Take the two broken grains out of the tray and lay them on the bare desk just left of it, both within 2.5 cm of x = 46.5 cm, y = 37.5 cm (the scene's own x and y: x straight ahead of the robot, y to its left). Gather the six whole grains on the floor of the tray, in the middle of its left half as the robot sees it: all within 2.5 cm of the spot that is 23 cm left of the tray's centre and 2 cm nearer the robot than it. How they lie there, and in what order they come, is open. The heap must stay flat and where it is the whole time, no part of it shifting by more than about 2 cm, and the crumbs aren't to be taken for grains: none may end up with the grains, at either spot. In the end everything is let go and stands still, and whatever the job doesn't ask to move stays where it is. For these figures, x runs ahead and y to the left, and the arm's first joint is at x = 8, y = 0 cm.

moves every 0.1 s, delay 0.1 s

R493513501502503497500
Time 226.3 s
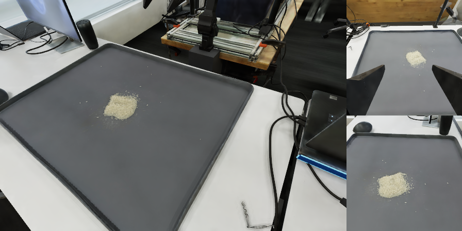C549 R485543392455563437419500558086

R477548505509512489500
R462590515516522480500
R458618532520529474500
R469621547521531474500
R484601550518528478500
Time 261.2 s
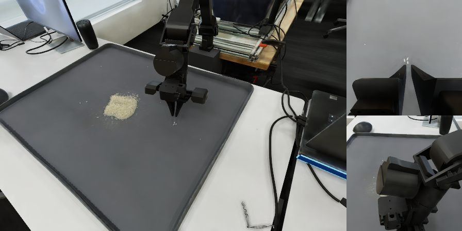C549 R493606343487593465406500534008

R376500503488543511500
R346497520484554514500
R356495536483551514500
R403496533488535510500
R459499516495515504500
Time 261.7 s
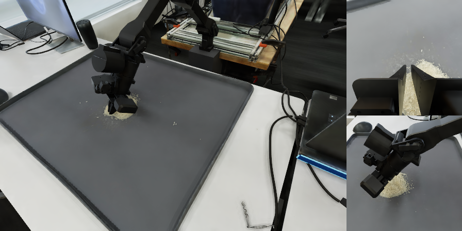C549 R435606352445579472452499588008

R494501501
R502502499
hold
hold
hold
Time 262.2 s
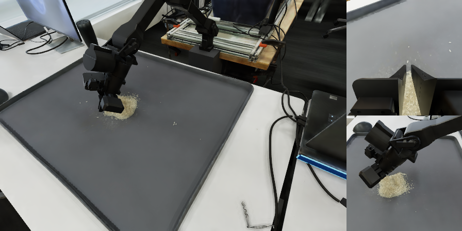C549 R429606354442577473458500591008

hold
R496504498
R491507496
R488508495
R488508496
R491508495
R494504497
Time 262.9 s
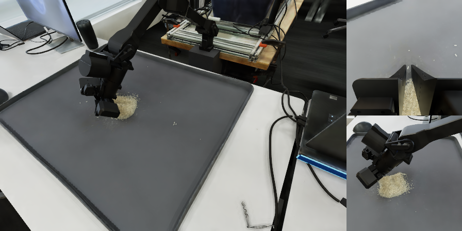C549 R425610352442577473459500591008

R498504499
R500505500
R500506499
R500505500
R500503500500500500492
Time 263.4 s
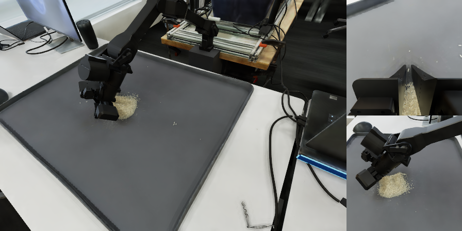C549 R424612351442577473458500591008

R500502500500500500492
R500502500
hold
R500503501
R504499503
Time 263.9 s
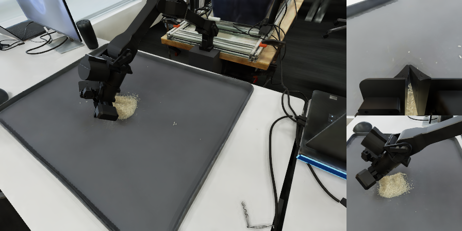C549 R424612351441576473459500591000

R509493503
R510491506
R510488504
R510488503
R509488504
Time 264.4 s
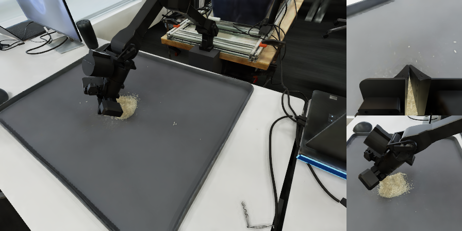C549 R428609353442577474458500591000

R506491503
R502495502
hold
hold
hold
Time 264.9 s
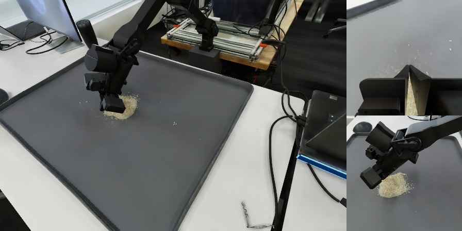C549 R430607354442577473458500591000

R500498499
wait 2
R518500490502493498500
R566502470506475495500
R622505456510456492500
R656508460512444491500
R648506480510448492500
R600504497507464494500
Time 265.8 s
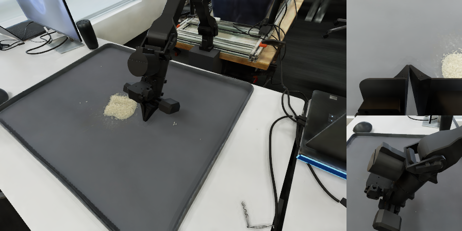C549 R478608340473586457414498551000

R542501502503485497500
R507500501
R500501501
R500500501
hold
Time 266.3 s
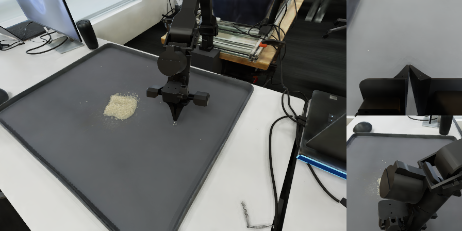C549 R496608340486589456405500531000

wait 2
R499502496
R498504493
R497506492
R498505493
R499503496
R500504498
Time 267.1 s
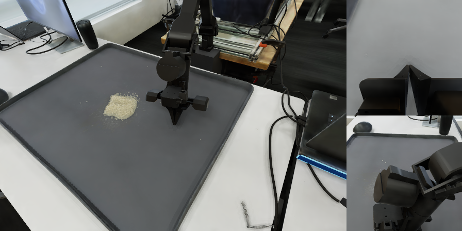C549 R495610337486589456405500530000

R500506500
R499505500500500500514
R500502500500500500514
R500501501500500500512
hold
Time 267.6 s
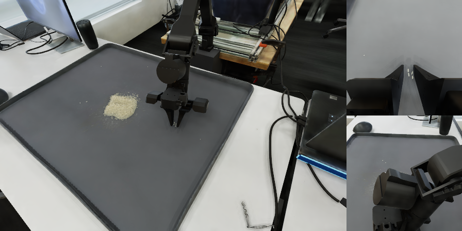C549 R495611337486589456405500531015

hold
hold
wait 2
R502496503
R502491507
R504489510
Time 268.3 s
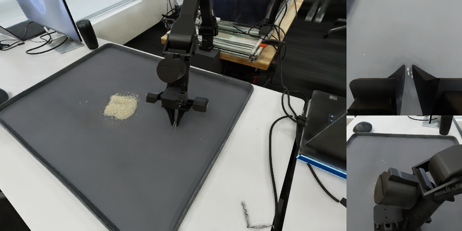C549 R495610338486589456405500531012

R503490510
R502496506
R501498502
R500500501
hold
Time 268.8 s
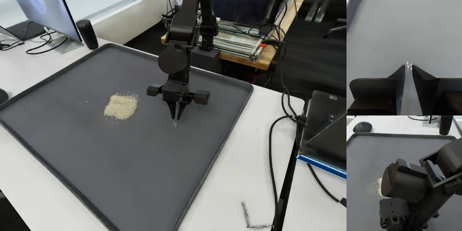C549 R496607340486589456405500531012

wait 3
R488500500500503500500
R455497502499512501500
R413497511498522502500
R378497526497531502500
R361496544496536503500
R362496561496537503500
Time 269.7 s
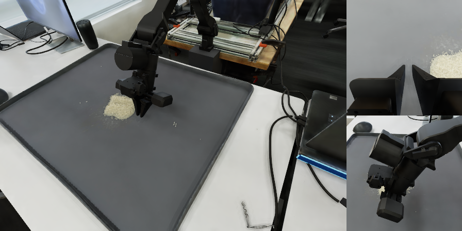C549 R459605347470587460420500560012

R378498572497534503500
R404499568497527503500
R442500546498517502500
R478501519500507501500
R497500502
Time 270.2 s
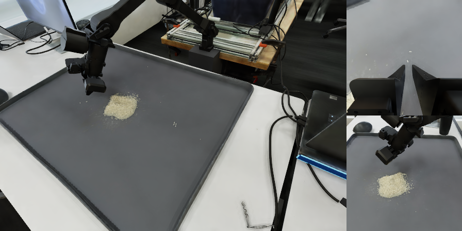C549 R411605375451583475455500589012

R501501499
hold
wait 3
R497504498
R493509497
R491511495
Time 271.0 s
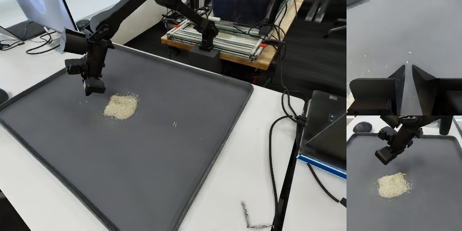C549 R411606375450583475455500589012

R490512496
R491510495
R493508497
R497506499
R499506500
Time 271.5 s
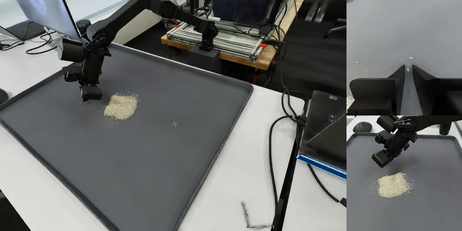C549 R407611373450583476456500590012

R500506500
R499506500
R499504500500500500488
R500502500500500500488
R501502500
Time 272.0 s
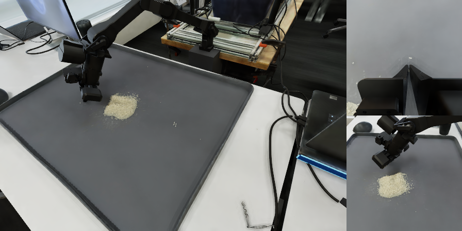C549 R406612373450583476456499590001

R501502500
R501503499
R501503500
R504497501
R508493503
R509488504
R508487505
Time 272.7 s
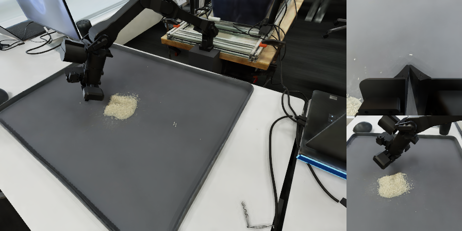C549 R408612374451584476455499590000

R507486505
R507487505
R506487504
R503492502
R500497501
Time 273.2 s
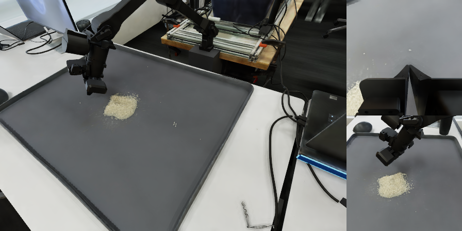C549 R412606375451584476455499589000

R499498500
hold
hold
R499498501
R500498500
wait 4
R509500492500495499500
R536501471502485498500
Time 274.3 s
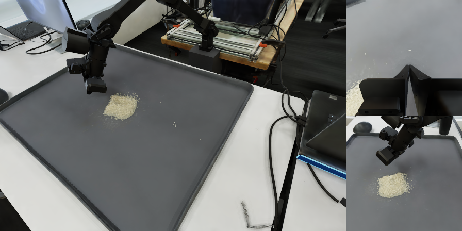C549 R412605375451583476455500589000

R572501447505471497500
R606501433506459496500
R627501437506453496500
R633500451506452497500
R625500468505455497500
